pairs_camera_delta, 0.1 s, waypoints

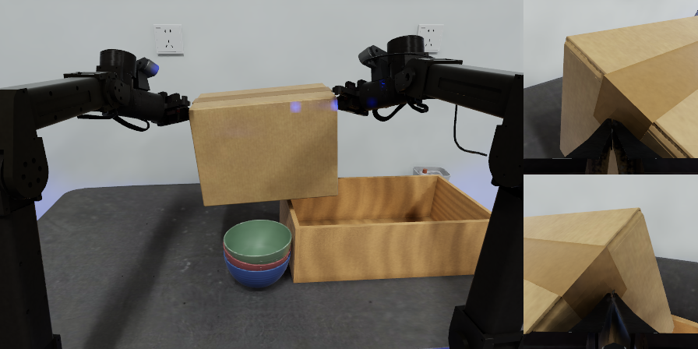R 160 -154 798, -63 3 78, 78 7 62, 0. L -155 -131 801, 68 4 73, 73 -2 -68, 0. Camera 521, 0 -93 -38

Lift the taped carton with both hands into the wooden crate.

R: position x=+44 y=+9 z=-6 rotation rx=-1.3 ry=-6.4 rz=-1.2 | L: position x=+61 y=-17 z=+3 rotation rx=+4.5 ry=+1.1 rz=-0.3
